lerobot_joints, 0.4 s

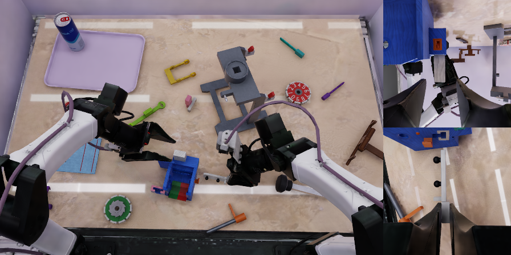R joints 27 86 43 -26 -44 -37, 199 -93 48, -7 74 -67, 93 -18 -31, 10. L joints -18 98 62 -48 46 -98, 254 74 112, -14 -70 -70, 98 -20 0, 42. Camera 1 -10 907, 37 3 -93, 2 -100 -2
{"right_j1.pos": 26.6, "right_j2.pos": 86.2, "right_j3.pos": 43.3, "right_j4.pos": -25.8, "right_j5.pos": -43.9, "right_j6.pos": -37.2, "right_grip.pos": 11, "left_j1.pos": -18.0, "left_j2.pos": 97.8, "left_j3.pos": 61.5, "left_j4.pos": -47.7, "left_j5.pos": 45.6, "left_j6.pos": -97.7, "left_grip.pos": 49}

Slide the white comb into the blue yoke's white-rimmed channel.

{"right_j1.pos": 26.6, "right_j2.pos": 86.2, "right_j3.pos": 43.3, "right_j4.pos": -25.8, "right_j5.pos": -43.9, "right_j6.pos": -37.2, "right_grip.pos": 0, "left_j1.pos": -20.1, "left_j2.pos": 98.6, "left_j3.pos": 58.9, "left_j4.pos": -41.5, "left_j5.pos": 44.5, "left_j6.pos": -101.4, "left_grip.pos": 49}
